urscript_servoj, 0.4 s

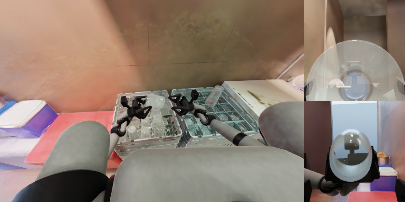R joints -2 44 -26 -99 58 -25 -81, 430 -56 1023, -7 92 38, 100 8 -2, 80. L joints 18 35 -10 -112 56 -21 -79, 414 70 1047, 8 -81 58, -99 -10 0, 74. Torso joints 688. Base. Camera 64 61 1410, 70 -1 -71, -2 -100 0
servoj([-0.0288, 0.7751, -0.4621, -1.7259, 1.0148, -0.4278, -1.4192]) # right
rq_move(27) # right
servoj([0.3171, 0.6052, -0.1720, -1.9537, 0.9858, -0.3693, -1.3866]) # left
rq_move(44) # left
set_torso([0.688])
set_base([0.000, 0.000, 0.0000])

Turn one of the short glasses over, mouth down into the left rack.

servoj([-0.0287, 0.7443, -0.4655, -1.7045, 1.0082, -0.4353, -1.4395]) # right
rq_move(26) # right
servoj([0.3184, 0.5939, -0.1757, -1.9515, 0.9906, -0.3743, -1.3913]) # left
rq_move(160) # left
set_base([0.000, 0.000, 0.0005])
